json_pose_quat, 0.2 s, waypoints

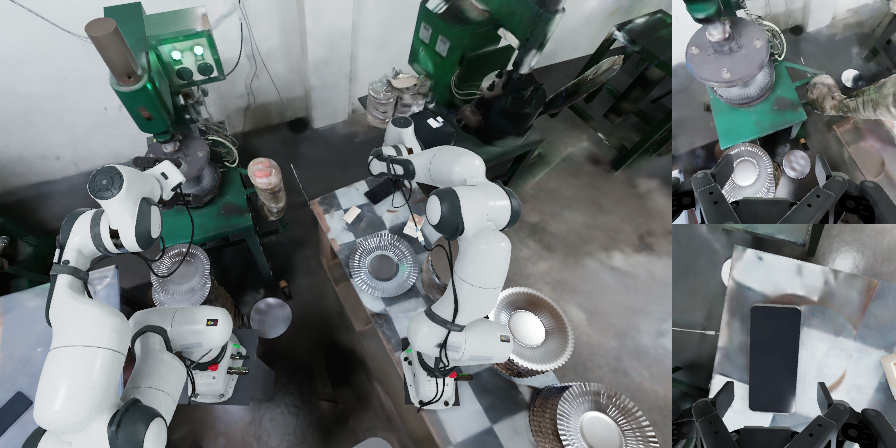R 657 -229 72, 2 1 -100, -76 -65 -2, 90. L 350 411 382, 46 1 -89, -1 -100 -2, 90. Camera -193 -41 1245, 49 1 -87, 3 -100 1
{"right": {"position": [0.657, -0.229, 0.072], "rotation": [0.009, -0.909, 0.416, -0.009], "gripper": 0.090}, "left": {"position": [0.350, 0.411, 0.382], "rotation": [0.008, -0.971, 0.009, -0.237], "gripper": 0.090}}

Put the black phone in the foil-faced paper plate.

{"right": {"position": [0.667, -0.227, 0.069], "rotation": [0.000, -0.903, 0.429, -0.005]}}
